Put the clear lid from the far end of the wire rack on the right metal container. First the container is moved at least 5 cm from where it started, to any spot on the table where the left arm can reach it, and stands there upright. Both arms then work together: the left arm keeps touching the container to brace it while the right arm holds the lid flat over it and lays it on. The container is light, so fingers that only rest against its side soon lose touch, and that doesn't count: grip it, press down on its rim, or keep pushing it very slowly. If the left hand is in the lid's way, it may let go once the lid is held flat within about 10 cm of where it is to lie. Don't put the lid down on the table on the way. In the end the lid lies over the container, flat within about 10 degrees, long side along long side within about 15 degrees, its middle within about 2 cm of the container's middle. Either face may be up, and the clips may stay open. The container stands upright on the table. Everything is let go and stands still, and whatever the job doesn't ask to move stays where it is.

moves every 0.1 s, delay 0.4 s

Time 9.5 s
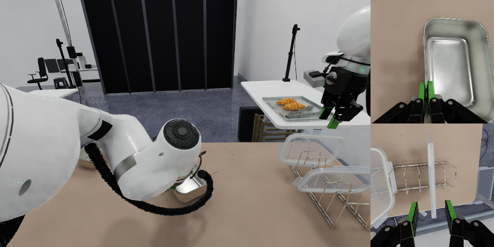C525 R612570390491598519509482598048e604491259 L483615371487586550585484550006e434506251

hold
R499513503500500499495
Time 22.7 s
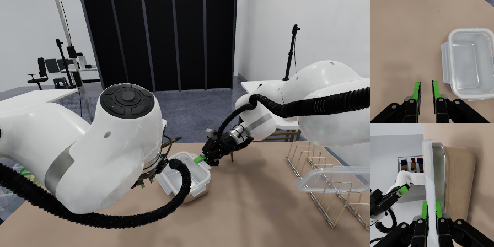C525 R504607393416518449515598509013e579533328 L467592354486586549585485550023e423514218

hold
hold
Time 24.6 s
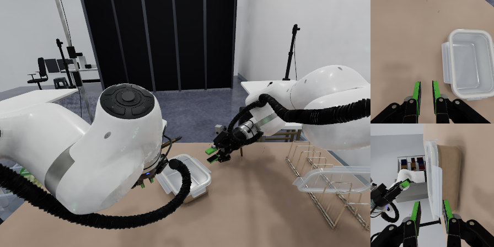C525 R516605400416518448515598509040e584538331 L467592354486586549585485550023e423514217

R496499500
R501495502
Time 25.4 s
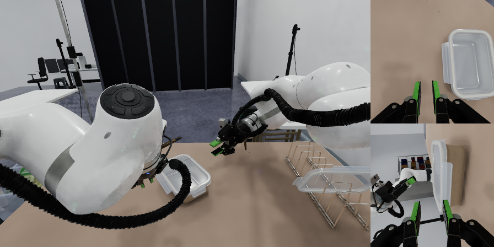C525 R521599402417518448515598509040e586538331 L467592354486586549585485550023e423514217

hold
hold
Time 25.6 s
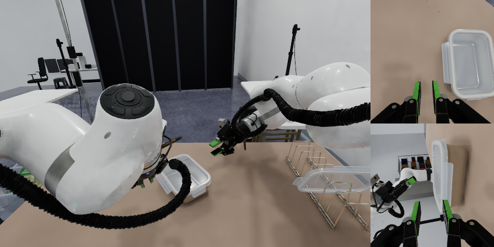C525 R520599402417518448515598509040e586538331 L467592354486586549585485550023e423514217

hold
hold
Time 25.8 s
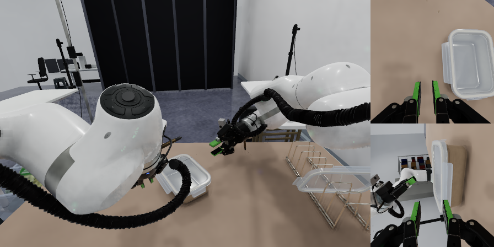C525 R520599402417518448515598509040e586538331 L467592354486586549585485550023e423514217

hold
hold
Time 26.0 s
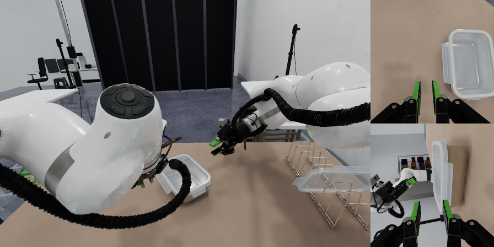C525 R520599402417518448515598509040e586538331 L467592354486586549585485550023e423514217

hold
hold
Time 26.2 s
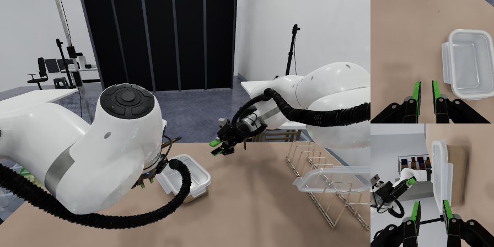C525 R520599402417518448515598509040e586538331 L467592354486586549585485550023e423514217

hold
hold
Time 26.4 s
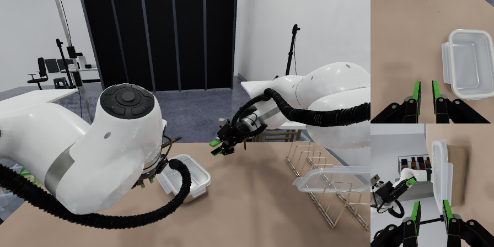C525 R520599402417518448515598509040e586538331 L467592354486586549585485550023e423514217

hold
hold
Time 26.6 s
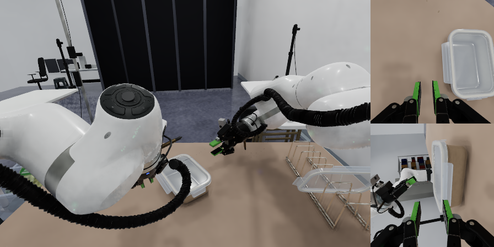C525 R520599402416518448515598509040e586538331 L467592354486586549585485550023e423514217

hold
hold
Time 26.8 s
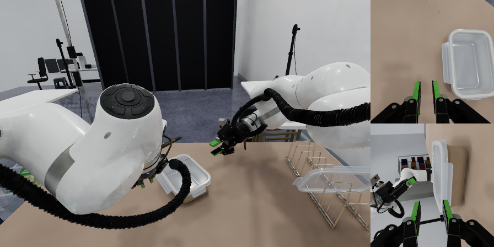C525 R520599402416518448515598509040e586538331 L467592354486586549585485550023e423514217

done
